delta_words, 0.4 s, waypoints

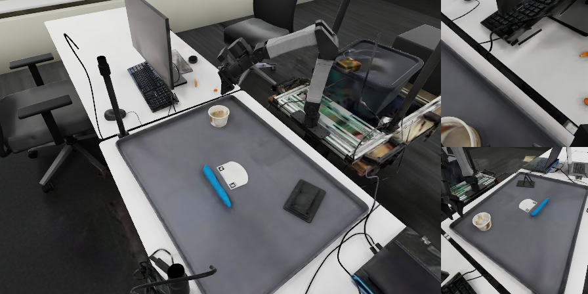R 30 693 1017, -71 70 9, 22 10 97, 48. Camera 799, 1 73 69, 100 -2 0

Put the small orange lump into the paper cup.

R right 16 down 22 away 120 tipaway 1 cw 16 tipright 13 close 4
